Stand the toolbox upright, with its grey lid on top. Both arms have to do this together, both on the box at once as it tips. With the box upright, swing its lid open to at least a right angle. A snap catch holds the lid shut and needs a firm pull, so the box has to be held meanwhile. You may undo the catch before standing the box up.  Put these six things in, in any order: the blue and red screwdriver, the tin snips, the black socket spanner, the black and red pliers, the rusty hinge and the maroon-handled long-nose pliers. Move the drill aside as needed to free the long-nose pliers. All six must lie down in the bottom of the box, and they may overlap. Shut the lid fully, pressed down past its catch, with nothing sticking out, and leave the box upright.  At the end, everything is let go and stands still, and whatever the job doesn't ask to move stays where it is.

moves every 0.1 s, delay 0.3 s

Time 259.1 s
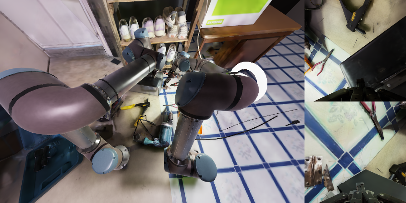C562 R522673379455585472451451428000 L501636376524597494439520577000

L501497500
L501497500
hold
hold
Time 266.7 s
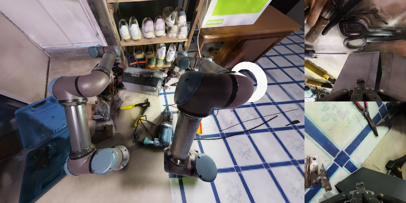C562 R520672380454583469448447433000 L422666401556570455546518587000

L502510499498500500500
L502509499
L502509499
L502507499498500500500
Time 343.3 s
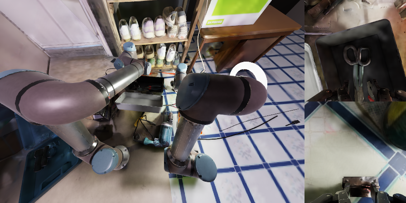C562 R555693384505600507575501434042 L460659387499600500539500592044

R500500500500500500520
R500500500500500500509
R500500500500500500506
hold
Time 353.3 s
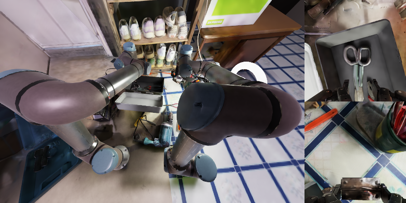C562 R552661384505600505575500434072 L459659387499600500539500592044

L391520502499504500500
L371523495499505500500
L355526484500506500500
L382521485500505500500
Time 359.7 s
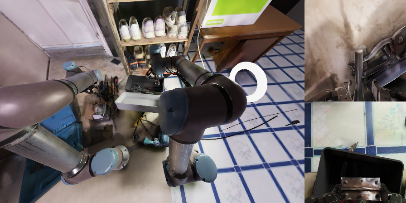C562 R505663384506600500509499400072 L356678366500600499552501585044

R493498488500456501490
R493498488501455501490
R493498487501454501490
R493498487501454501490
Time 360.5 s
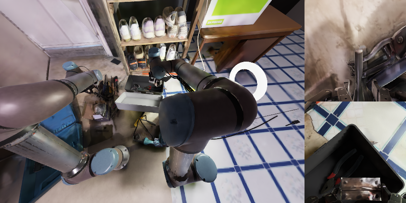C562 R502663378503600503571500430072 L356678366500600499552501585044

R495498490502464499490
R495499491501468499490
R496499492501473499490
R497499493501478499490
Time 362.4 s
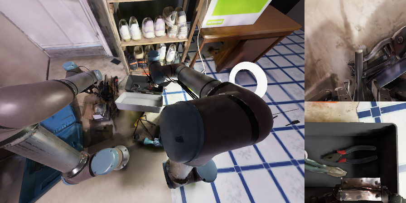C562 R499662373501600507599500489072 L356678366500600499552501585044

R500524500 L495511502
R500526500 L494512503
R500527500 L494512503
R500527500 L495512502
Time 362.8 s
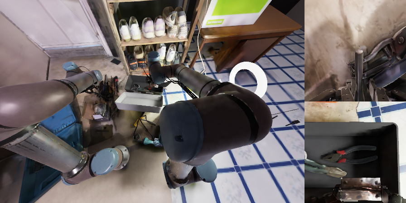C562 R499664373501600508599500489072 L355679367500600499552501585033

R500528500 L496511502
R500528499 L498511501
R500528499 L498511501
R500527499 L499511501
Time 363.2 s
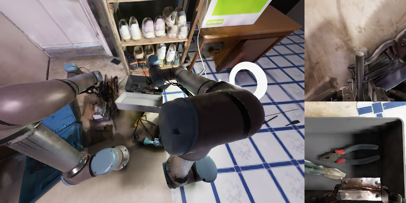C562 R499670373501600508599500489072 L354681367500600499552501585031

R500527499 L499511500
R500527500 L500511499
R500527500 L500511499
R500528500 L500510499
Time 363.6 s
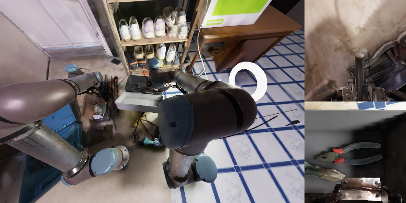C562 R499676373501600508599500489072 L353683368500600500552500585031

R500528500 L500510499
R500528499 L500510499
R500528499 L500510499
R500522499 L500508499
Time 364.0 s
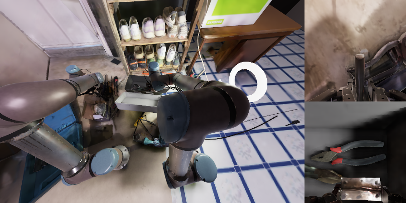C562 R499682373501600508599500489072 L353685368500600500552500585031

R500518499 L500509499
R500515499 L501510499
R500512499 L501509499
R500510499 L501508499
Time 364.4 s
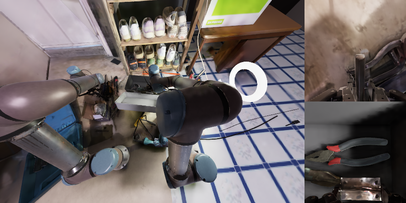C562 R499687373501600508599500489072 L353687368500600500552500585031

R500507500499500500514 L501506500500500500469
R500505500499500500509 L501505500500500500469
R500504500499500500509 L500504500500500500469
R500503500499500500509 L500503499
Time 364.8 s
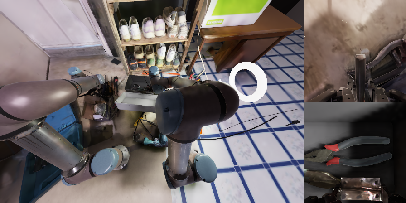C562 R499690373501600508599500489072 L353689368500600500552500585031

R500502500500500500509 L501502499500500500480
L501502499500500500480
L501502499500500499480
L501502499
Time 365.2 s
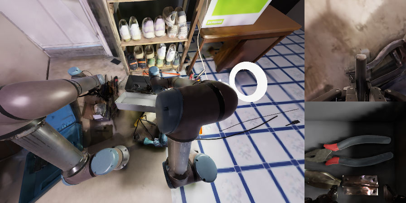C562 R499691373501600507599500489082 L353689368500600500552500585020

L501502499
L501502499
L501502499
hold
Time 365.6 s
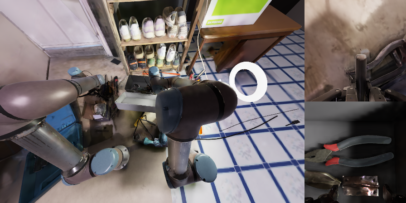C562 R499691373501600507599500489081 L353690368500600500552500585020

hold
R500493500 L501498499
R500487500 L501495499
R500481500 L501492499
R500476501 L500488499
R500476501 L500486501
R500477501500500500479 L500482501
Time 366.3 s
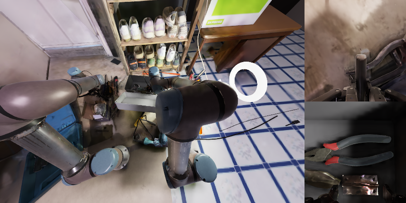C562 R499690373501600507599500489081 L353690367500600500552500585020

R500478501500500500479 L500479501
R499479501500500500479 L500476501
R499480501 L500474501
R499480501500500500486 L500473501
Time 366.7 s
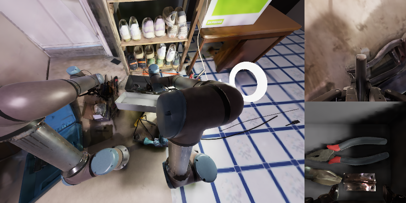C562 R499685373501600507599500489081 L353687367501600500552500585020

R500480501 L500473501
R500481501 L500474501
R500481501500500500475 L500474501
R500481501500500500475 L500474501
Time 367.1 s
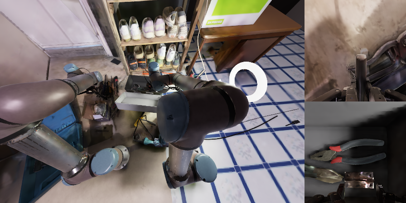C562 R499681373501600507599500489060 L353682367501600500552500585020

R500481501501500500475 L500473501
R500481501 L500473501
R500481501501500500483 L500472501
R500481501 L500472501
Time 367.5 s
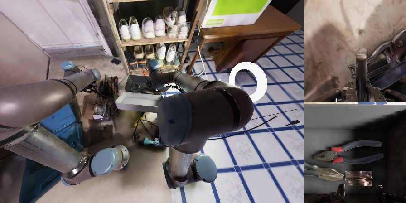C562 R499677373501600506599500489056 L353676367501600500552500585020

R499482501 L500473501
R499480501500500500493 L500473501
R499478501500500500493 L500473501
R499476501500500500493 L500473501
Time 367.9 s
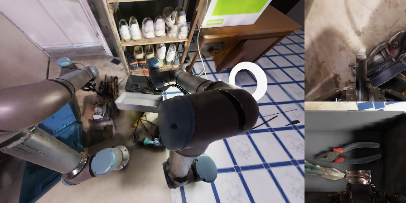C562 R499673373501600507599500489035 L353670367501600500552500585020

R500474501 L500473500
R500473501 L500473500
R500473501 L500473500
R500473501 L500473500
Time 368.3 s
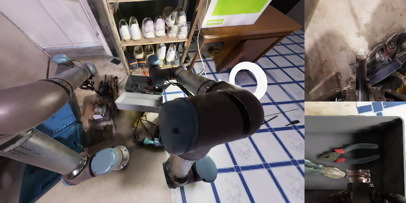C562 R499668373501600507599500489030 L353664367501600500552500585020

R500479501 L500479501
R500485501 L500484501
R500490501 L500490501
R500494500 L500494501
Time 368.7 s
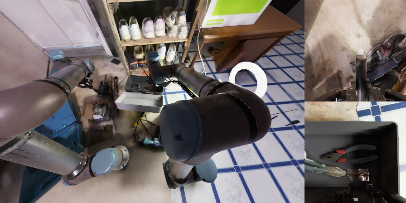C562 R499663373501600507599500489028 L353658367501600500552500585020

R500496500 L500496500
L500497500
L500497500
L500498500
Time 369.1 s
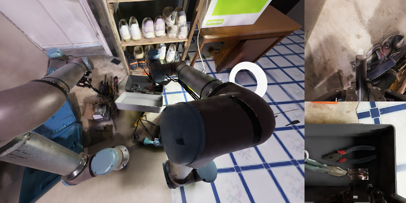C562 R499660373501600507599500489028 L353656367501600500552500585020

hold
hold
hold
hold
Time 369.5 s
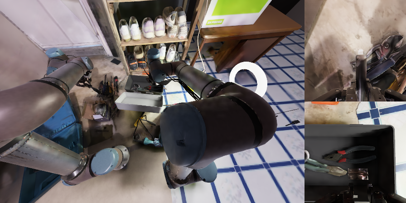C562 R499659373501600507599500489028 L353655367500600500552500585020

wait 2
R502502499500502501500
R508502495499507502500
R517503490498515503500
R528504483497524505500
R538505475496534507500
R546507467495543509500
R552509460493550510500
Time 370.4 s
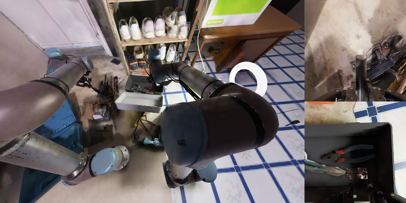C562 R501660372500600506599501483028 L353655367500600500552500585020

R554511454492555511500
R554512449491559511500
R551513446490560511500
R546514445490560511500
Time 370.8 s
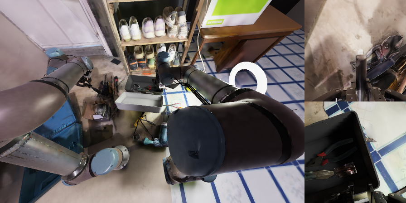C562 R511662365495600503588506452028 L353655367500600500552500585020

R540514446490558511500
R534513450490554510500
R527512455491548509500
R520510463492539507500
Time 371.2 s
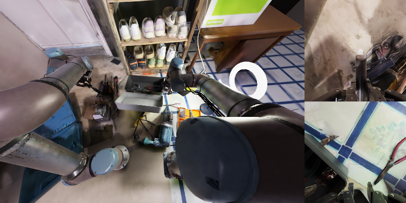C562 R524665353486599499554507416028 L353655367500600500552500585020

R514507473494529505500
R508504482496519504500
R505502490498511502500
R502500495499506501500
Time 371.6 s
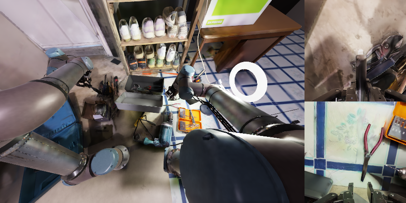C562 R531669342478598499516502401028 L353655367500600500552500585020

R501500498
hold
hold
hold
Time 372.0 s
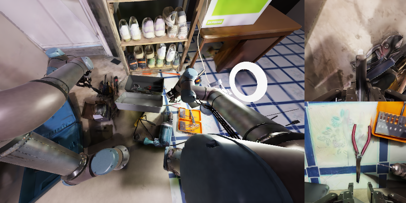C562 R533670338476597499504500400028 L353655367500600500552500585020

hold
L503500503500499501490
L514501512502498501490
L531502524503495502490
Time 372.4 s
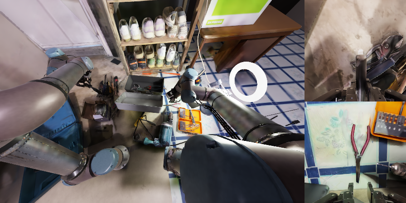C562 R533670338476597499503500400028 L353655367500600500552500585020

L552502538506493503490
L574503551508490503490
L595503560511487503490
L615502565513485501490
L594501550511488501490
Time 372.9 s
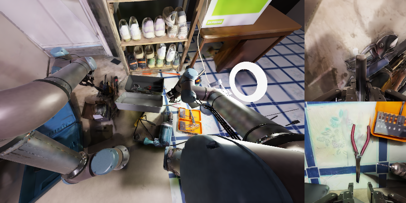C562 R533669338476597499503500400028 L359656372499600502549499587020

L606500549513487499490
L617499546514486497490
L595498535511489497490
L609498534512488495490
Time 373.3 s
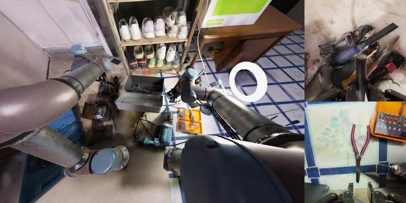C562 R533669338476597499503500400028 L383657387496599511540492591020

L617497529513488494490
L628496525513487492490
L603496518511490493490
L601495513510490492490
